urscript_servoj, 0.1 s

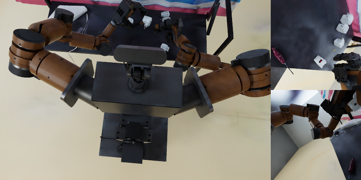R joints 124 -93 32 97 -19 -94 -30, 425 -89 183, -6 100 -3, -25 2 97, 69, tips -95 -70 152, -116 -141 156, -92 -160 152, -37 -90 43, -19 -109 36. L joints -135 -82 -5 58 95 -71 3, 471 2 214, -12 -83 -54, 96 -25 16, 32, tips -94 76 147, -102 122 147, -66 124 145, -36 90 44, -19 109 34. Camera -296 -2 1281, 27 1 -96, 8 -100 1
servoj([2.1611, -1.6224, 0.5552, 1.6897, -0.3304, -1.6393, -0.5322]) # right
rq_move(138) # right
set_thumb([-0.095, -0.070, 0.152]) # right
set_index([-0.116, -0.141, 0.156]) # right
set_middle([-0.092, -0.160, 0.152]) # right
set_ring([-0.037, -0.090, 0.043]) # right
set_little([-0.019, -0.109, 0.036]) # right
servoj([-2.3616, -1.4377, -0.0791, 1.0165, 1.6638, -1.2387, 0.0579]) # left
rq_move(200) # left
set_thumb([-0.094, 0.076, 0.147]) # left
set_index([-0.102, 0.122, 0.147]) # left
set_middle([-0.066, 0.124, 0.145]) # left
set_ring([-0.036, 0.090, 0.044]) # left
set_little([-0.019, 0.109, 0.034]) # left

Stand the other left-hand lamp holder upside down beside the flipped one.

servoj([2.1571, -1.6242, 0.5564, 1.6891, -0.3304, -1.6280, -0.4960]) # right
rq_move(139) # right
set_thumb([-0.094, -0.070, 0.152]) # right
set_middle([-0.093, -0.160, 0.152]) # right
set_little([-0.019, -0.109, 0.035]) # right
servoj([-2.3867, -1.4062, -0.0554, 1.0591, 1.6707, -1.2121, 0.1240]) # left
rq_move(202) # left
set_thumb([-0.095, 0.076, 0.147]) # left
set_index([-0.102, 0.122, 0.148]) # left
set_middle([-0.066, 0.125, 0.145]) # left
set_ring([-0.037, 0.090, 0.043]) # left
set_little([-0.019, 0.110, 0.034]) # left
